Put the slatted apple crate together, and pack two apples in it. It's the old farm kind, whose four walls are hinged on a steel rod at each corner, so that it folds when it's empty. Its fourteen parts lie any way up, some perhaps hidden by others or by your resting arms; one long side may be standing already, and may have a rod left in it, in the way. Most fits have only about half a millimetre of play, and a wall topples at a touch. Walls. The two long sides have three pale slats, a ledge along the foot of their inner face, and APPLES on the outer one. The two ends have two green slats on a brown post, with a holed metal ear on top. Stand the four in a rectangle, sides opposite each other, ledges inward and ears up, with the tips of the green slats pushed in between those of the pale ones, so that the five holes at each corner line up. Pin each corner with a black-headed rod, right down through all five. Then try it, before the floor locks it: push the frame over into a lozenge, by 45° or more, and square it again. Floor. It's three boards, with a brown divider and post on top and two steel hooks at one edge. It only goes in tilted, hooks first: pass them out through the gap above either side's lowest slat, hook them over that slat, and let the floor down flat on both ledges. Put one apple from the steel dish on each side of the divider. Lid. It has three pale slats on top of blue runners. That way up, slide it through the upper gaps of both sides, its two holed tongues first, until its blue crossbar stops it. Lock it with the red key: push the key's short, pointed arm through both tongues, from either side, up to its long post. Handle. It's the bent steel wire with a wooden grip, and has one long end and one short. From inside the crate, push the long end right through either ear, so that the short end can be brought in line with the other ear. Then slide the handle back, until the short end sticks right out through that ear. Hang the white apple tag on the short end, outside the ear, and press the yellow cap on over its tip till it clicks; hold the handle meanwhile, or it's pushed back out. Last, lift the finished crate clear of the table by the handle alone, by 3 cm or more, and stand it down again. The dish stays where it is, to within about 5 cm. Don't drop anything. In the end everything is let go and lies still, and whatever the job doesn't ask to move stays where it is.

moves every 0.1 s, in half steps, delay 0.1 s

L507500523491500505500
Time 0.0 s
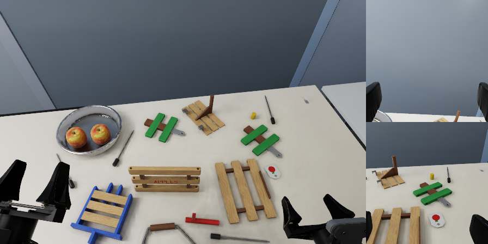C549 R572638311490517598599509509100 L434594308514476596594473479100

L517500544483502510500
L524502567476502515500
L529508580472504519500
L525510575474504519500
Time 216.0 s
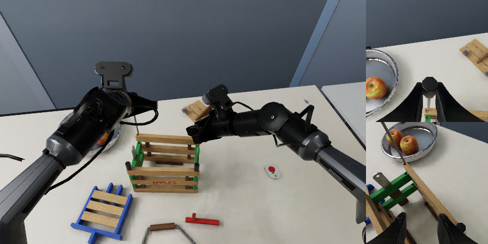C549 R504628356428559537562528573030 L464613366502562578600502496014

L493512495502500498490
L493518495
L496518498
hold
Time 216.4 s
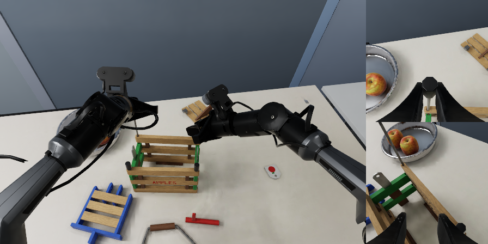C549 R504628356428559537562528573030 L464617366502564577600502495014

L498496498506500497490
L498496496506500497490
L499494492
L499492490
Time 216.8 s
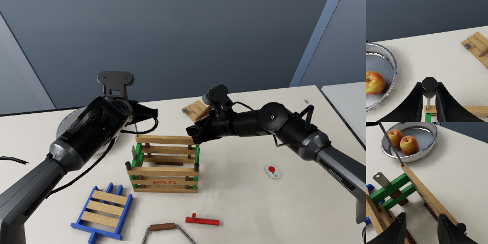C549 R504628356428559537562528573030 L464619365502564577600502496014

L498490486
L498488486
L499488488
L501488492
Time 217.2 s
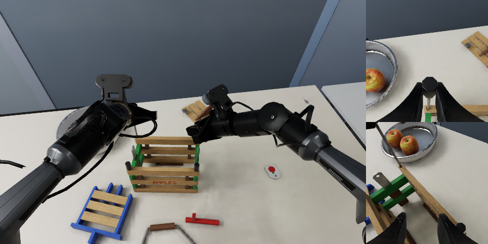C549 R504628356428559537562528573030 L463619364502563577600501497014

L500488496
L500488496
L500488496
L500488496
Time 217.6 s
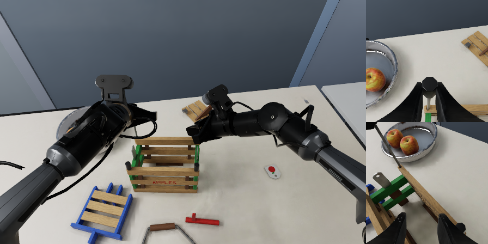C549 R504628356428559537562528573030 L463619363502563577600501497014

L500488498
L500492500
L500496500
L500498500
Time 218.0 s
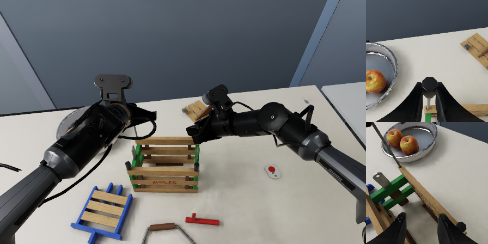C549 R504628356428559537562528573030 L463618363502562579600501496014

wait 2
L502502502
L504504504
L504508502
L504510502
L502516502
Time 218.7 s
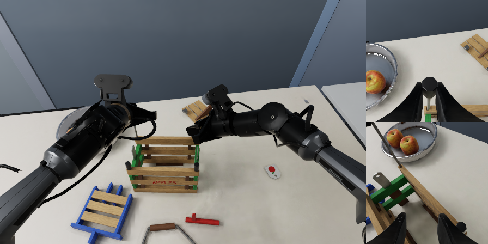C549 R504628356428559537562528573030 L463618363502561579600501496014

L502518502
L502520502
L502522502
L502522502
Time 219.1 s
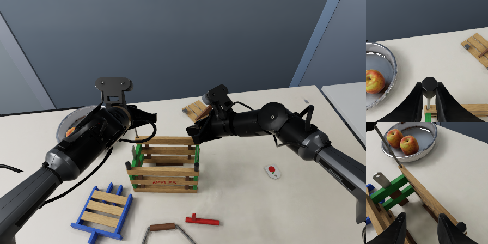C549 R504628356428559537562528573030 L463620363503561579600501496014

L502516502
L502512502
L502508502
L502508502
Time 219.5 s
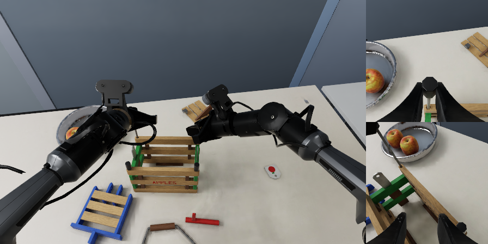C549 R504628356428559537562528573030 L463621363503561579600501496014

L502508502
L502508502
L502508502
L502506502
L502506502
L502506502
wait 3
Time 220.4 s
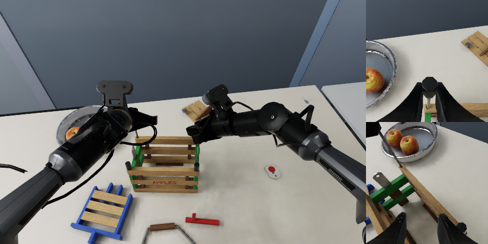C549 R504628356428559537562528573030 L463622363502562579600501496014

hold
L500516500500500500509
L498532500
L498546500
L498552500
L498554500
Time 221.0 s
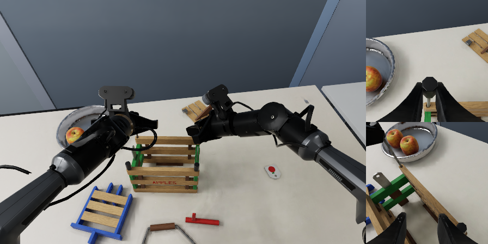C549 R504628356428559537562528573030 L463628363503561579600501496014

L498552500
L498552500
L498552500
L498548500
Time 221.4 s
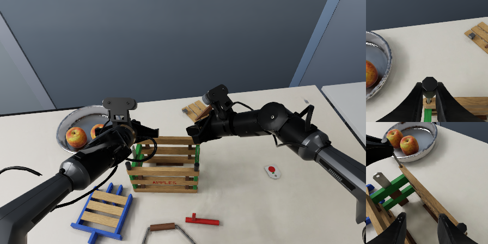C549 R504628356428559537562528573030 L463637363503561579600500496014

L498542500
L496534500
L496522500
L496518500
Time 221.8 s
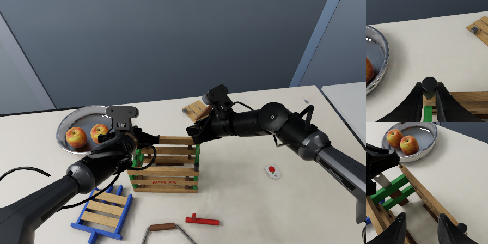C549 R504628356428559537562528573030 L463642363503561579600500496014

L496518500
L496520500
L496520500498498502500
L496520498
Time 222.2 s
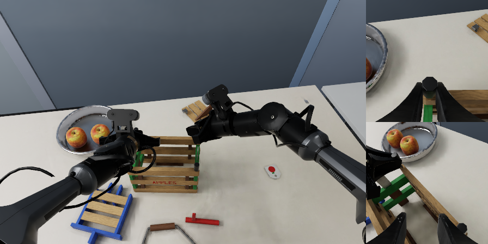C549 R504628356428559537562528573030 L463645364503561579600500496014

L494518497
L496514498
L496508498
L494504497
